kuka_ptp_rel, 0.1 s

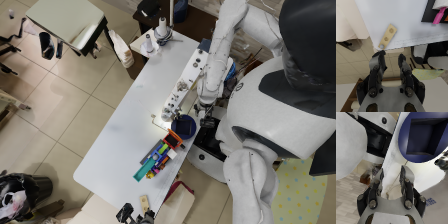R joints 3 -73 -24 -118 -15 -8 60, 176 28 129, -16 20 -97, 91 41 -7, 45. L joints 45 24 -9 -99 2 -23 -36, 182 609 165, 13 -2 -99, -15 -99 0, 32. Camera 237 308 1017, 12 -21 -97, -87 -50 0

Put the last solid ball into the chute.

R: GRIP(46.2)
L: PTP_REL {A1 0.35, A2 -3.39, A3 3.04, A4 5.08, A5 3.35, A6 -1.88, A7 5.15}
L: GRIP(32.9)
